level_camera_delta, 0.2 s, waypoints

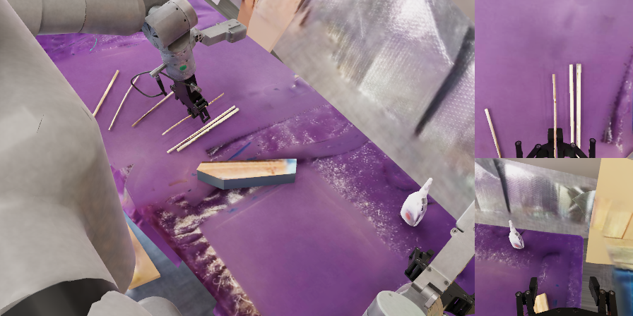R 288 729 361, 57 59 58, 70 2 -71, 70. L -90 904 820, 11 99 11, 68 1 -74, 3. Camera 940, 0 79 61, 100 0 0

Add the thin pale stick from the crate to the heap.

L512500494499500499497
